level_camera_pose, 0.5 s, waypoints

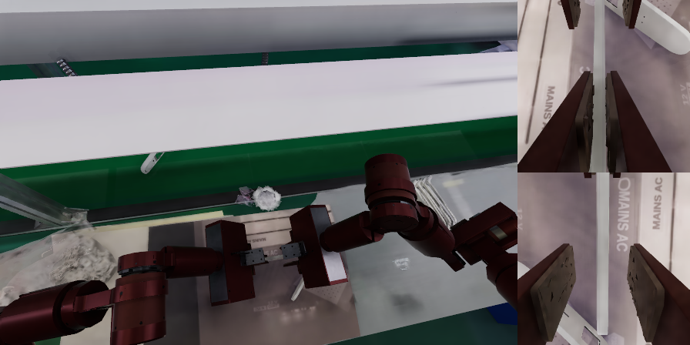R 115 579 78, -33 94 -5, -17 0 99, 30. L 51 580 67, 64 76 10, 17 -1 -99, 5. Base. Head -10 64. Camera 655, 7 89 44, 100 -8 0
R529645269467594495483500599030 L513645267564576510517499401005 B500500500 E500500

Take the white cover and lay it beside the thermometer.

R532640270467594494483500598074 L513645267564576510517499401000
